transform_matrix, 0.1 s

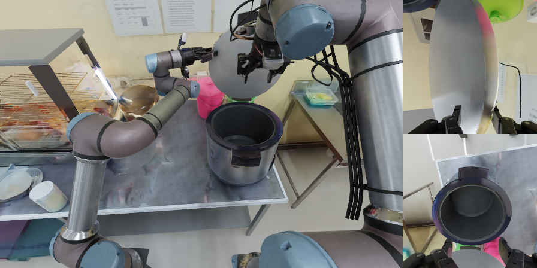R 452 -167 619, 36 -7 -93, 4 100 -6, 69. L 796 -29 570, 47 -88 0, 88 47 -4, 47. Camera -85 -9 916, 69 3 -72, 4 -100 0
right matrix: -0.931 0.040 0.363 0.452 0.016 0.998 -0.068 -0.167 -0.365 -0.058 -0.929 0.619; gripper: 0.069
left matrix: -0.036 0.884 0.466 0.796 -0.017 0.466 -0.885 -0.029 -0.999 -0.040 -0.002 0.570; gripper: 0.047

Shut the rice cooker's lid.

right matrix: -0.931 0.040 0.363 0.452 0.017 0.998 -0.068 -0.167 -0.364 -0.057 -0.929 0.619; gripper: 0.070
left matrix: 0.045 0.904 0.426 0.774 -0.005 0.427 -0.904 -0.028 -0.999 0.039 0.023 0.570; gripper: 0.046
